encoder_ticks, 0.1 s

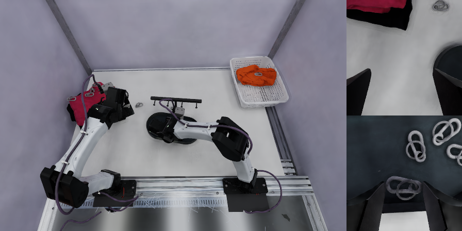R joints 62 116 83 -46 43 74, 268 14 50, 66 -19 -73, -27 -96 1, 48. L joints -17 68 64 -50 -26 -34, 289 275 205, 64 26 -72, 42 -91 5, 84. Camera -177 13 955, 52 1 -86, -1 -100 -2
2754,3373,2987,1524,2532,2885,48,1853,2820,2782,1474,1747,1662,84

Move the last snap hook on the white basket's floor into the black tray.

2753,3414,2997,1528,2564,2893,5,1853,2820,2782,1474,1747,1662,84
